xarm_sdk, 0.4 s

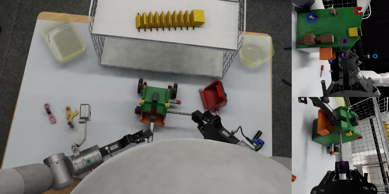R 363 -81 92, 63 71 -31, 46 -2 89, 12. L 302 52 86, 49 -87 1, -3 0 100, 11. Camera 96 34 1021, 32 4 -95, 11 -99 0
right.set_servo_cartesian([363.4, -80.6, 92.4, 109.5, -20.0, 131.7])
right.set_gripper_position(149)
left.set_servo_cartesian([301.9, 52.4, 86.4, 89.3, -1.9, 29.6])
left.set_gripper_position(137)

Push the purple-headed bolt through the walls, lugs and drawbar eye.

right.set_servo_cartesian([360.8, -67.3, 92.6, 109.4, -20.0, 131.2])
right.set_gripper_position(0)
left.set_servo_cartesian([301.7, 52.4, 86.5, 89.3, -1.9, 29.6])
left.set_gripper_position(0)
